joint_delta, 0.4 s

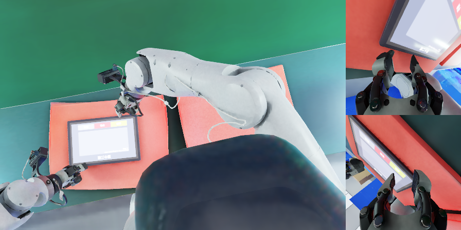R joints -168 108 123 -53 86 -2 46, 367 166 58, -26 48 -84, 38 -75 -54, 37. L joints 112 27 -54 -124 -54 -8 -4, 200 339 54, 21 -40 -89, 44 -78 45, 31. Camera 188 27 958, 15 -3 -99, -19 -98 0

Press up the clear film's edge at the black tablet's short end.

R435524505617451473574507 L477486557445433498610513
